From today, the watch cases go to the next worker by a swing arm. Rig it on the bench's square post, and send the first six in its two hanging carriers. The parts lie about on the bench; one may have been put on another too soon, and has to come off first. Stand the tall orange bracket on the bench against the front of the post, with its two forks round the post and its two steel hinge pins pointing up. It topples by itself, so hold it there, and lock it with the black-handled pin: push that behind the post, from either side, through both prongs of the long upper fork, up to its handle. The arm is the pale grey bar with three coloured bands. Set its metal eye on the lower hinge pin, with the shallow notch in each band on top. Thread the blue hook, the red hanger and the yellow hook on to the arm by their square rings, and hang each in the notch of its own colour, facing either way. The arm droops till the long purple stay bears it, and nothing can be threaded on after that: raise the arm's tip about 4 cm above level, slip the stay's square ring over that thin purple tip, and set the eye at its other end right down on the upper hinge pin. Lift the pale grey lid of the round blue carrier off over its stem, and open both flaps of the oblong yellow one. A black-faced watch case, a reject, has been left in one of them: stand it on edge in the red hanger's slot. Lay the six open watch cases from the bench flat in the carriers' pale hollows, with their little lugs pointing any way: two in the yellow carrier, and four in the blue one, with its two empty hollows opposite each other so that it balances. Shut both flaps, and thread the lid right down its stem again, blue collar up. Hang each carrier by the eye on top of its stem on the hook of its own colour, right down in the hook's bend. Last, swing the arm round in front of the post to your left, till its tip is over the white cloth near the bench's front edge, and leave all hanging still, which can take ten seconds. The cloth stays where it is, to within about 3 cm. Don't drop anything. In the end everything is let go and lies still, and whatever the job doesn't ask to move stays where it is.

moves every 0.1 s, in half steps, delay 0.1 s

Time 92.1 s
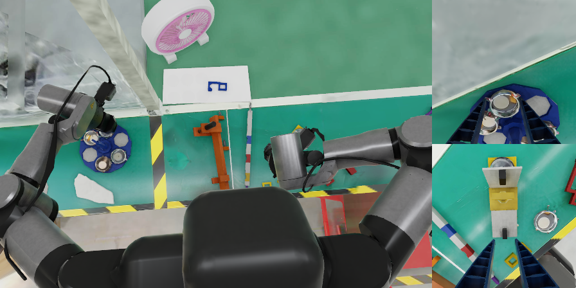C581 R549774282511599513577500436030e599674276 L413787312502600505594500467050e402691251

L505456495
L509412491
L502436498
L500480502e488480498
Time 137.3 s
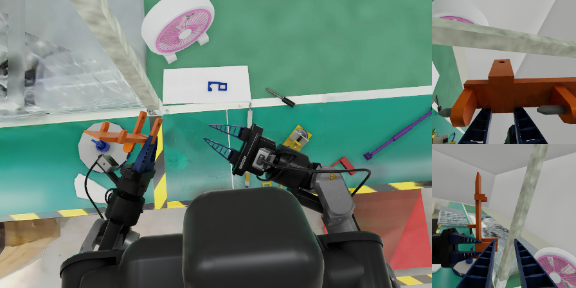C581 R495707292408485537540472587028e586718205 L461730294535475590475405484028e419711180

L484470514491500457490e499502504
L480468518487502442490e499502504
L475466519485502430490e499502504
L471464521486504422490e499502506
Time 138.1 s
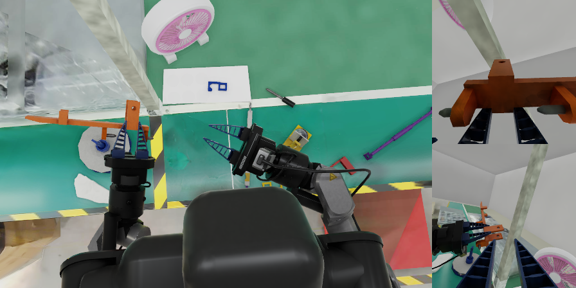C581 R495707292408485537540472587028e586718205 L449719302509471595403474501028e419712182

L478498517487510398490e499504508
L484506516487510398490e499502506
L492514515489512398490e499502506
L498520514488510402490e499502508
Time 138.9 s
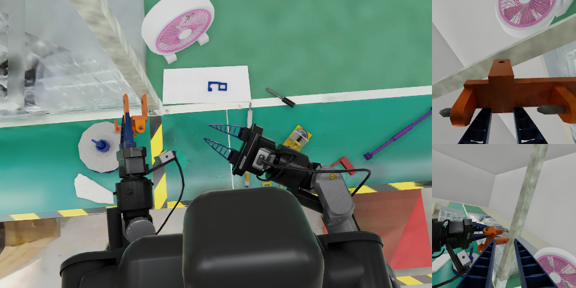C581 R495707292408485537540472587028e586718205 L444725307491493599464593504028e419713184

L518516502492504449490e499502504
L516510502495504463490e499502504
L512504502499502480490e499502504
L508500501501502494490e500502502
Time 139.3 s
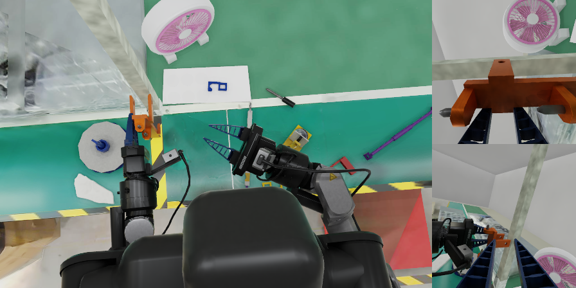C581 R495707292408485537540472587028e586718205 L447728307492500600498600499028e419713184

L504500502
hold
hold
hold
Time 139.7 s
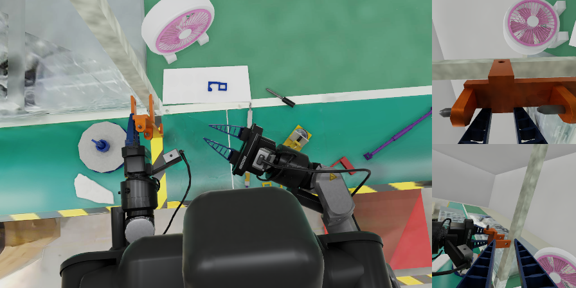C581 R495707292408485537540472587028e586718205 L448729307492501600500600499028e419713185

hold
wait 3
L497500506
L496502514
L496504518
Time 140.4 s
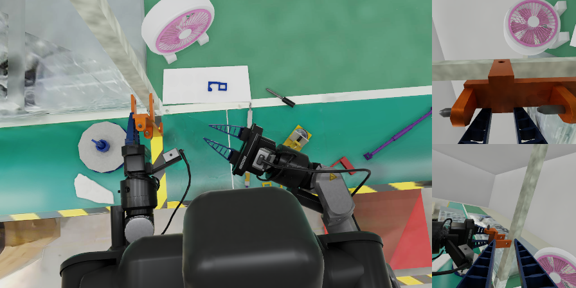C581 R495707292408485537540472587028e586718205 L447729309492500600500600500028e419714186

L498504518
L498502518
L498500518
L498500518
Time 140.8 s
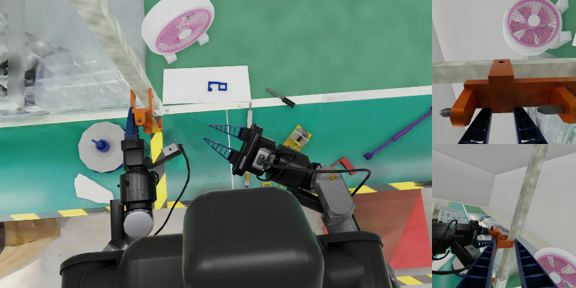C581 R495707292408485537540472587028e586718205 L447729312492500600500600500028e419715188

L498500518
L500500518
L500502518
L500502518
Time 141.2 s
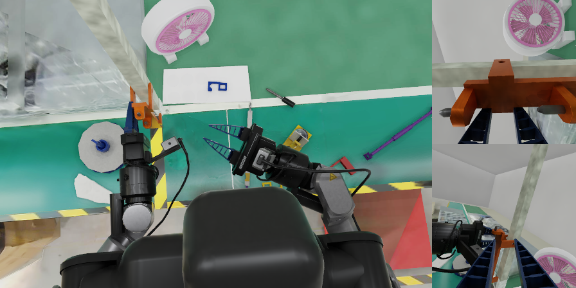C581 R495707292408485537540472587028e586718205 L447729316492500600500600500028e419716191

L498500516
L498500512
L499500510
L498502512
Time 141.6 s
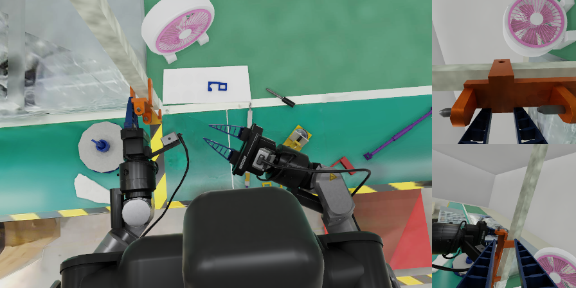C581 R495707292408485537540472587028e586718205 L446729318492500600500600500028e419717193

L498500512
L499500506
L499500506
L499502508
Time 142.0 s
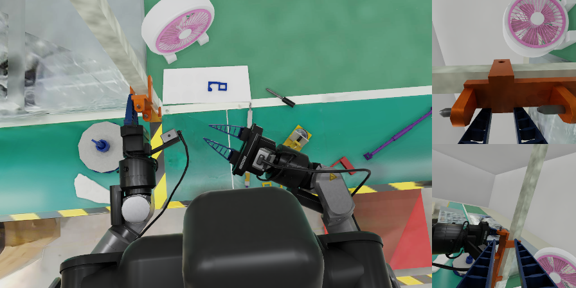C581 R495707292408485537540472587028e586718205 L446729320493500600500600500028e419718195

L499500510
L499500508
L499500506
L499502506
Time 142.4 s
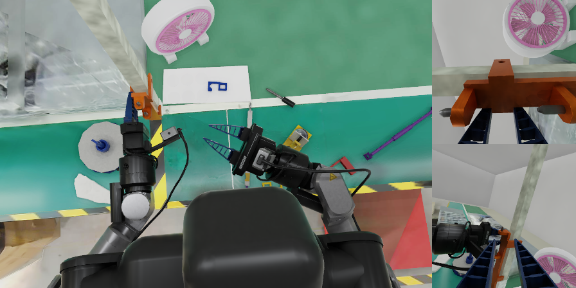C581 R495707292408485537540472587028e586718205 L446730322493500600500600500028e420718196

L499502506
L499502508
L499500508
L499500506
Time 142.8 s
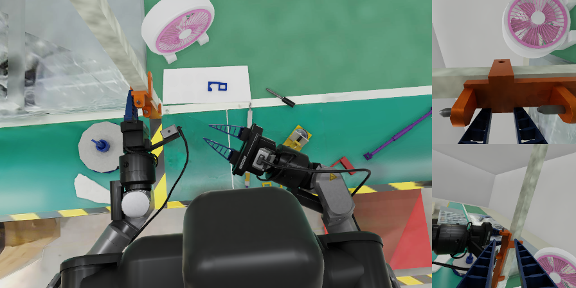C581 R495707292408485537540472587028e586718205 L446730323493500600500600500028e420719197

L499502506
L499504506
L499504506
L499504506
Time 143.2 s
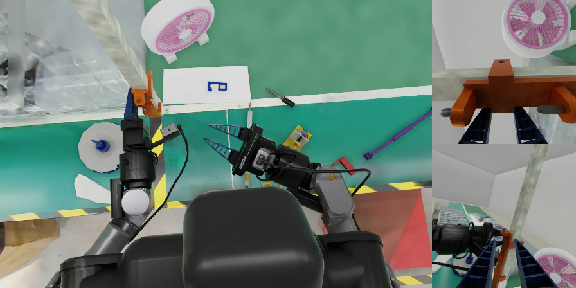C581 R495707292408485537540472587028e586718205 L446730324493500600499600500028e420719198

L499500504
hold
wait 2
R502514502498498498500e505500509
R505548511489494489500e517498526
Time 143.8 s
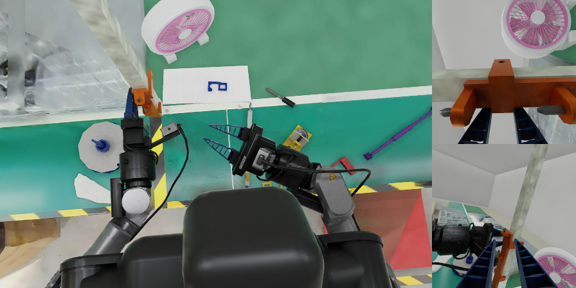C581 R495707292408485537540472588028e586718206 L446731325492500600500600500028e420719199

R513596524477490477500e534494549
R531632540470490466500e545488570
R559656558465492457500e552480585
R595658579464500451500e555470594
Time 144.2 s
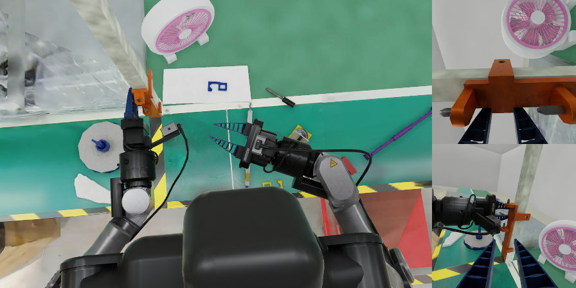C581 R500729298406509532530483594028e593716215 L446731325492500600500600500028e420719199

R629644597464510449500e554460596
R654618606466518449500e549452591
R666586608470524454500e542448584
R657550601479526461500e534450569
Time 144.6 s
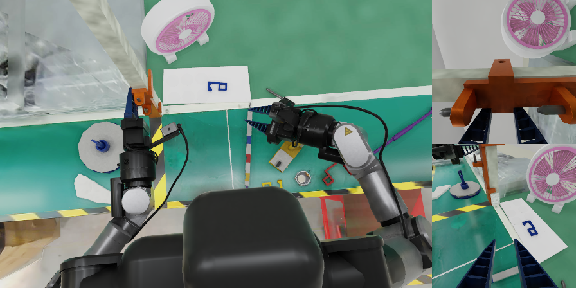C581 R527757316419549531535498594028e603709232 L446731325492500600500600500028e420719199

R629526581486522470500e524458551
R581508549492514483500e514474532
R534500520497506494500e506488513
R509500505
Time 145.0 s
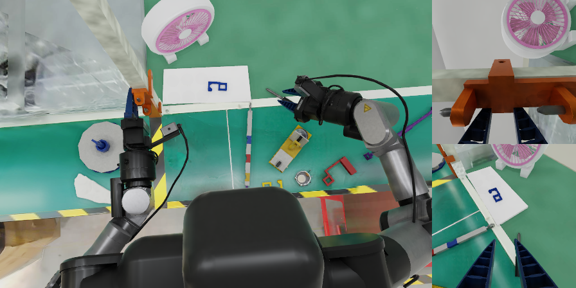C581 R549762330433565536547500588028e608702242 L446731325492500600500600500028e420719199

hold
hold
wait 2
R534534498495508493500e499504494
R596598488487522478500e498510484
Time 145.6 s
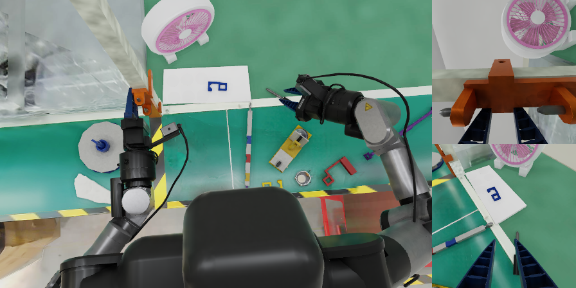C581 R551763330435567536548500588028e608701242 L446731325492500600500600500028e420719199

R609614480485524476500e496512481
R557562481491512489500e497508490
R511514495
hold
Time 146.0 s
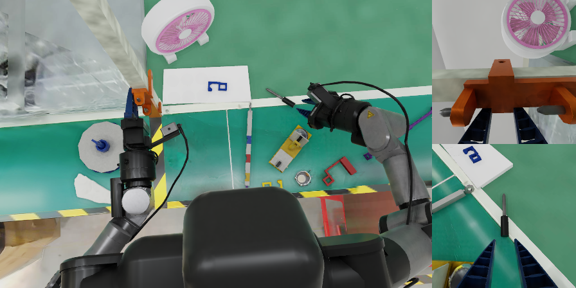C581 R566779328447576537558500582028e607703240 L446731325492500600500600500028e420719199

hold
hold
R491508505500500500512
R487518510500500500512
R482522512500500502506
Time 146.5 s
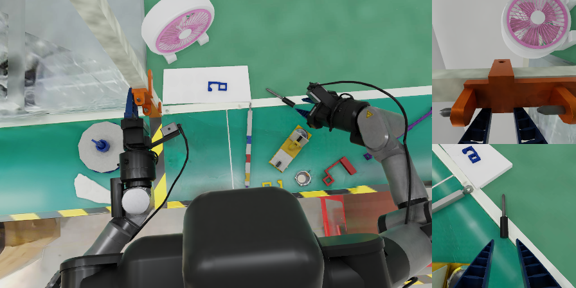C581 R565780329447576538558500582036e607703240 L446731325492500600500600500028e420719199

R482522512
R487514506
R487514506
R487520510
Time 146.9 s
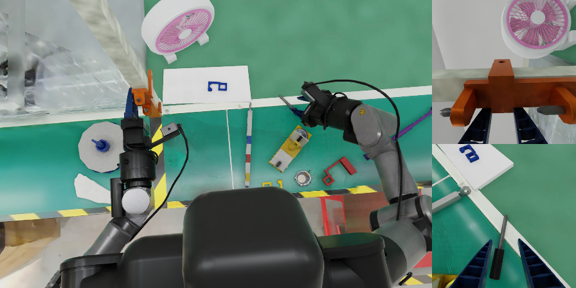C581 R562783330447576538558500581039e603706243 L446731325492500600500600500028e420719199

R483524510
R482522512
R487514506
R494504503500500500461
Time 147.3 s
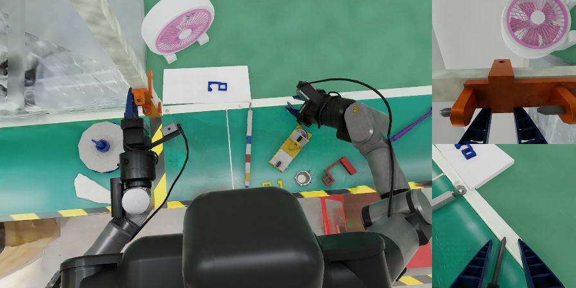C581 R560788332447576538558500581039e600707246 L446731325492500600500600500028e420719199

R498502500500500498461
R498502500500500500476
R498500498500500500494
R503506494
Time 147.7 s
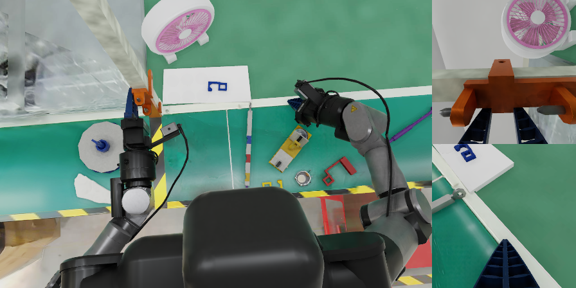C581 R559787333447576538558500581000e599708246 L446731325492500600500600500028e420719199

R503506494
R502504496
R502470496
R503434494
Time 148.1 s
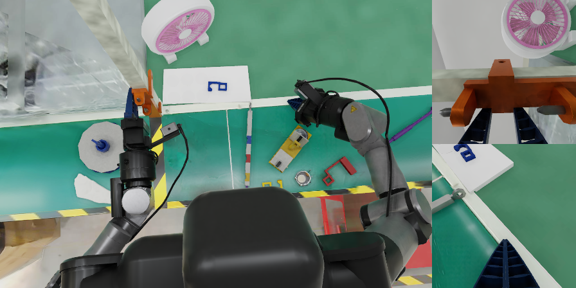C581 R559787333447576538559500581000e600707246 L446731325492500600500600500028e420719199

R502414498
R502416498
R502452498
R504486501
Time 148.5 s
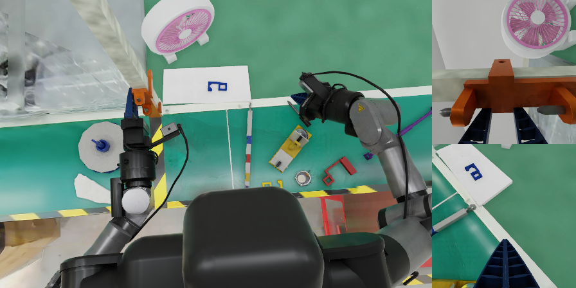C581 R559771333447576538559500581000e607702244 L446731325492500600500600500028e420719199

R502502496
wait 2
R500500498500498500540
R500500498500498500540
R502500498500500500540
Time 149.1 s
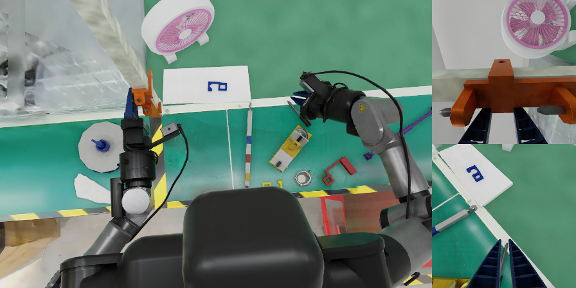C581 R559770333447576538558500582021e608701244 L446731325492500600500600500028e420719199

R502500500500502500539
R502500500500500500526
R500500500500500500511
hold
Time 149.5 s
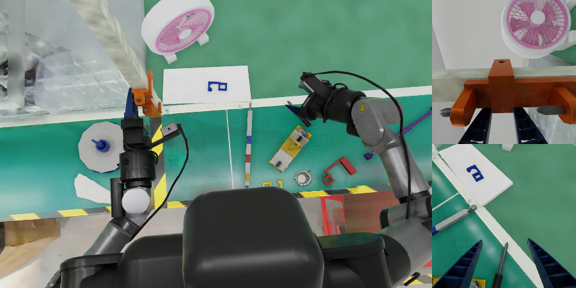C581 R559771332447576538558500582069e608701243 L446731325492500600500600500028e420719199

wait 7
R502500500500498498500e500498502
R500500500502494496500e502498502
R500500498505488493500e502496502
R501502496507484489500e502496502
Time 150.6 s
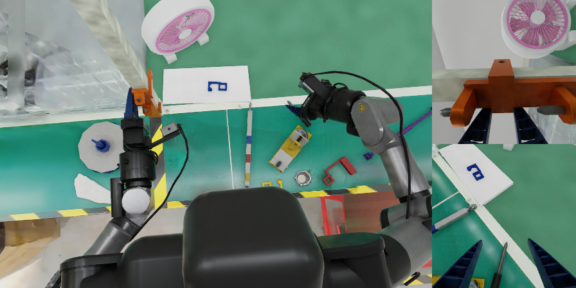C581 R559771332447576537556498583070e608701244 L446731325492500600500600500028e420719199

R501502494510478487500e504496502
R499504492512472483500e503494504
R501504492514468482500e505492505
R499504490517464480500e505492505
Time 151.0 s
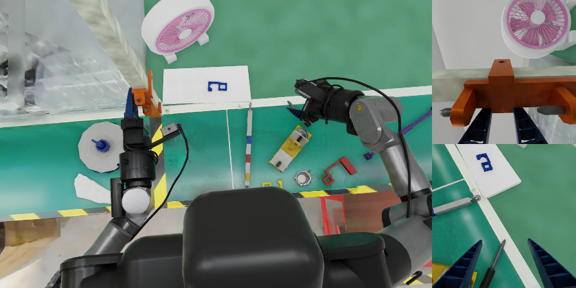C581 R559772331450579534536483592070e608700245 L446731325492500600500600500028e420719199

R501504490517460478500e505490505
R502504488517456476500e505490507
R503504488519454474500e505490507
R503504488519450474500e505488507
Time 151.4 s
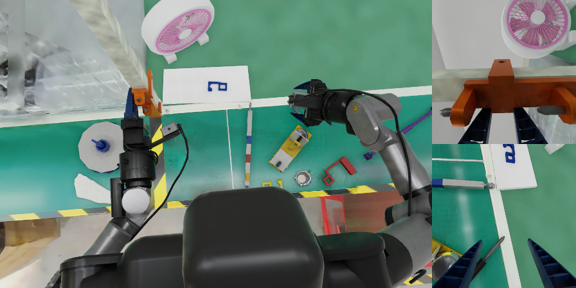C581 R560773329453583531506468595070e609698246 L446731325492500600500600500028e420719199

R506504487519448474500e505488509
R508504487520446472500e507488507
R508506485520444472500e507486507
R508504487519442474500e507486509
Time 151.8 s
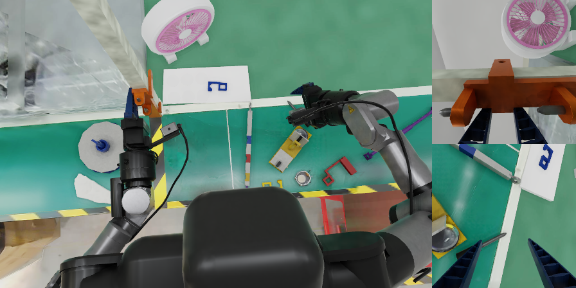C581 R561774326459588526457457579070e611695247 L446731325492500600500600500028e420719199

R512504485518442472500e505486507
R512504485518442472500e505486507
R510504485515440474500e505486507
R514504484515440476500e505486507
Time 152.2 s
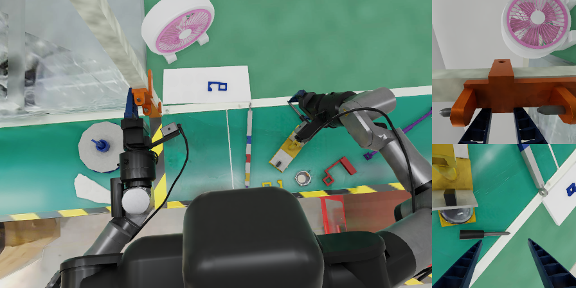C581 R564775323467592521420461546070e612693248 L446731325492500600500600500028e420719199

R514502486515442476500e507486505
R516504484513444475500e505486507
R514504486511444477500e505486507
R516504486509446479500e503488506
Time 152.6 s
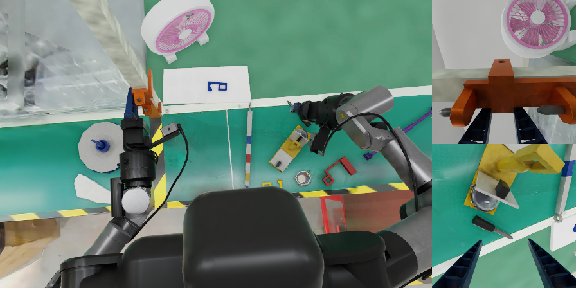C581 R567776320475595519404474503070e613690249 L446731325492500600500600500028e420719199

R516502486508450481500e503488506
R518502488506452481500e503488504
R518502488506456483500e503490506
R513500490506460485500e503490504
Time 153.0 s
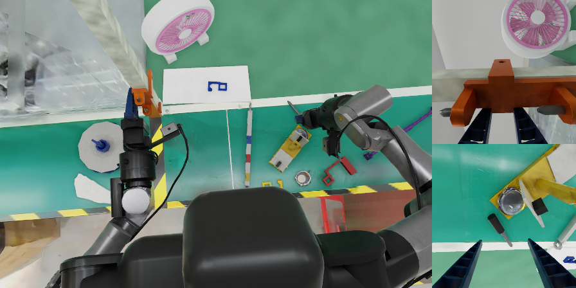C581 R570776317481597516405486471070e614688250 L446731325492500600500600500028e420719199

R513500490504464486500e503490504
R511500491502468488500e501492504
R513500494502474488500e501494504
R509500495501478492500e502494502
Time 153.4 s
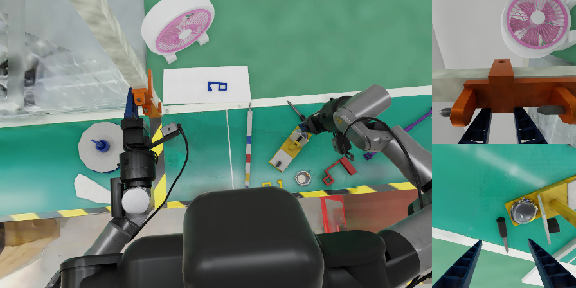C581 R573777316486598515415496447070e614686251 L446731325492500600500600500028e420719199

R506500497501484494500e502496500
R504500499501492496500e502498500
Re502498498
hold
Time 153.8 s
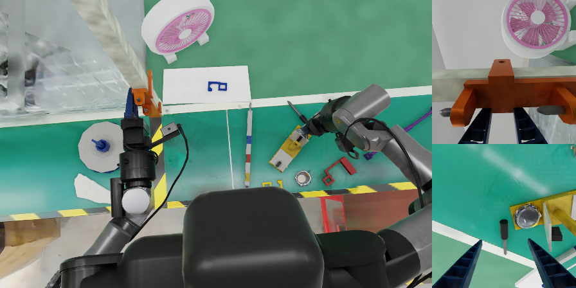C581 R574777315488598514420499440070e614686251 L446731325492500600500600500028e420719199

hold
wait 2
R500512500500500500460
R500524502500500500460
R496528501500500502472
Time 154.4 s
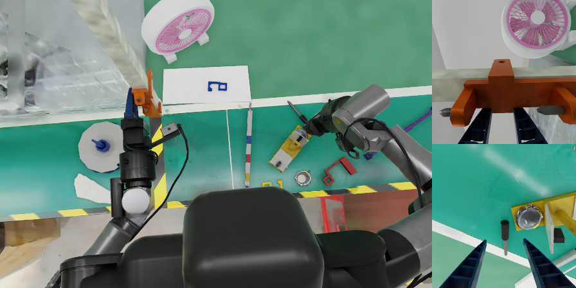C581 R574778315489598515421500439046e614686251 L446731325492500600500600500028e420719199

R496528501500500502492
R496530503
R496528501
R494528503
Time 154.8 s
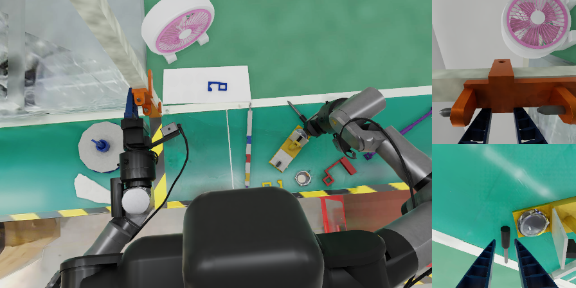C581 R574783316488598515421500439029e612689252 L446731325492500600500600500028e420719199

R495530505
R494528503
R496514501500502500471
R496504499500500500471
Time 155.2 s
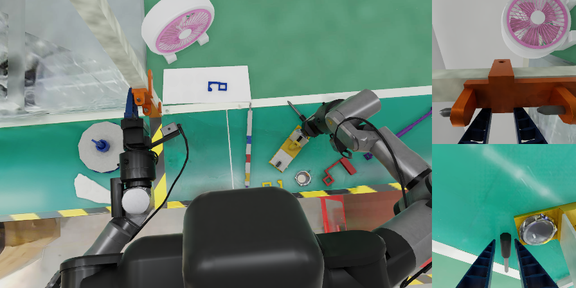C581 R573788317488598515421500439022e610692253 L446731325492500600500600500028e420719199

R498502500500500500486
R496502499500500500486
R496502499500500502486
R496466499
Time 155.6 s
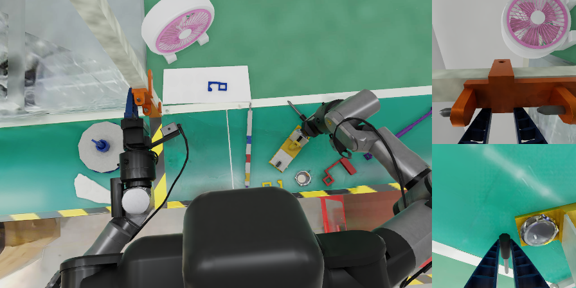C581 R573789317489598515421500439015e610692253 L446731325492500600500600500028e420719199

R498432500
R501412506
R499412504
R499448504
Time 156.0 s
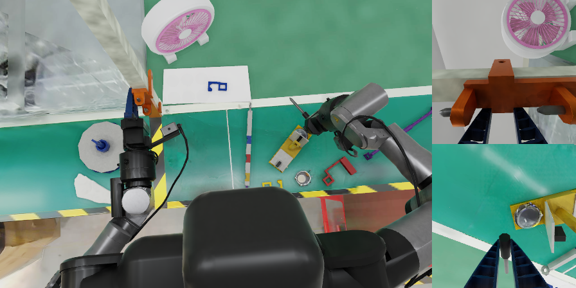C581 R573776316488598514421499439015e613686252 L446731325492500600500600500028e420719199

R499484504
hold
hold
R487498506500498500490e495504507
R455490524504488502490e481510524
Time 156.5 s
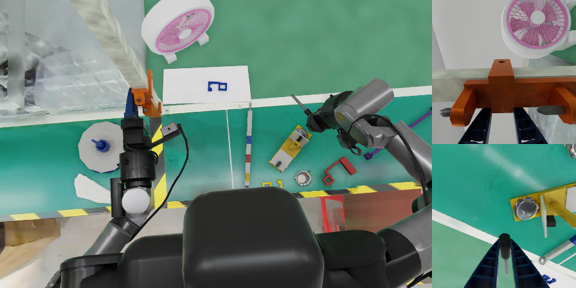C581 R573771317488598515421500439015e614684253 L446731325492500600500600500028e420719199

R407478547509476507490e464518546
R365462563513466508490e443520565
R330444571517454508490e423516583
R303424572521446507490e406504593
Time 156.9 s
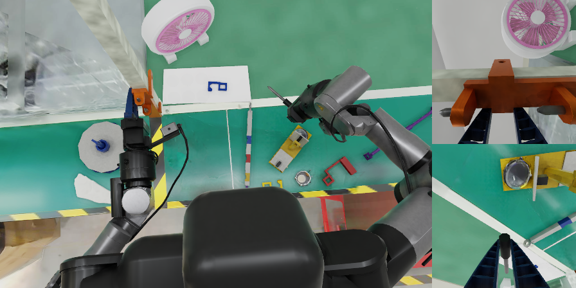C581 R548765327480596518438502421015e603686265 L446731325492500600500600500028e420719199

R293410560524442501490e391488597
R293398544527438497490e379470592
R305394528529438494490e379458577
R329400513530444490490e385450562
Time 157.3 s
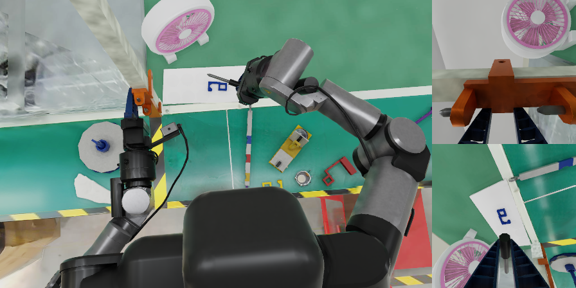C581 R512748336473593524472516405015e585684280 L446731325492500600500600500028e420719199

R357414500526454487490e397450545
R396434495522464489490e420456528
R438458496513478494490e452472514
R478484501504492497490e481488506
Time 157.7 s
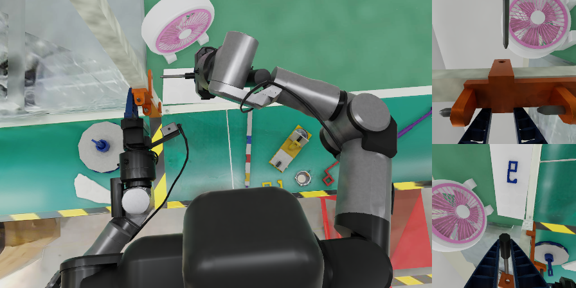C581 R485732336471591530505533406015e566675289 L446731325492500600500600500028e420719199

R496496501
hold
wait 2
R490502499
R484502498
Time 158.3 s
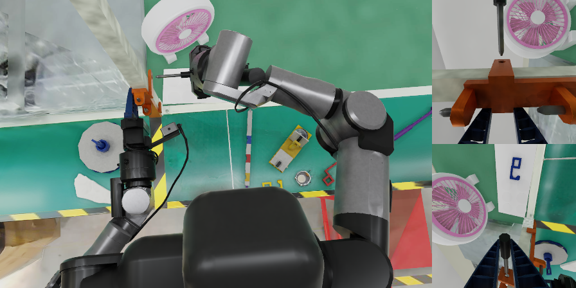C581 R484732336472591531506533406015e564674289 L446731325492500600500600500028e420719199

R480500497
R480500499e489474507
R480500499e489468507
R483498504
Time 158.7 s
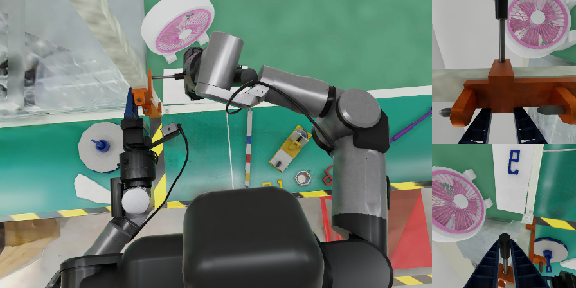C581 R480732335471591530505533406015e561672290 L446731325492500600500600500028e420719199

R482498502
R478500499
R480500499
R480500499e485480504
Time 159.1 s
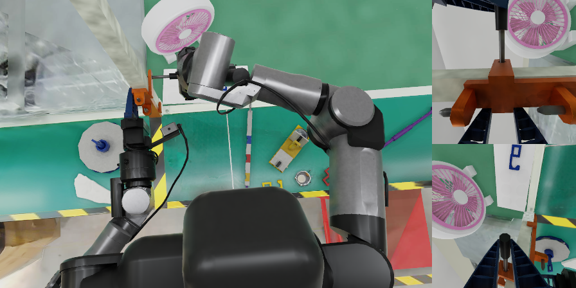C581 R476732335472591530506533406016e558670291 L446731325492500600500600500028e420719199

R480500499e485476504
R484498502
R488498500
R488500500
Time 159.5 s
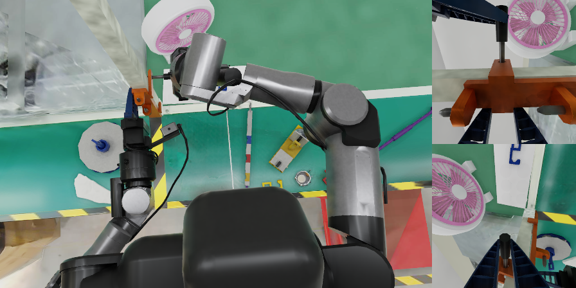C581 R473732335472591530506533406015e555667291 L446731325492500600500600500028e420719199

R488500500
R488500500
R490500501e494486501
R490500501e494484501
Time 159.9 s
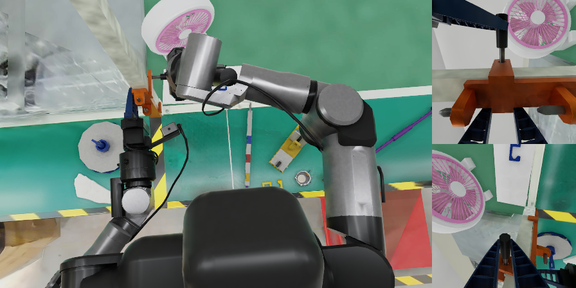C581 R470732335472591530506533406015e553667291 L446731325492500600500600500028e420719199

R494500501
R492500501
R490500501
R490500499
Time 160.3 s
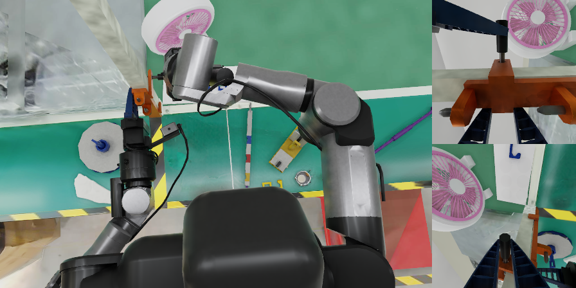C581 R469732335472591530506533406015e551665291 L446731325492500600500600500028e420719199

R492500499
R492500501
R490500501
R490500501
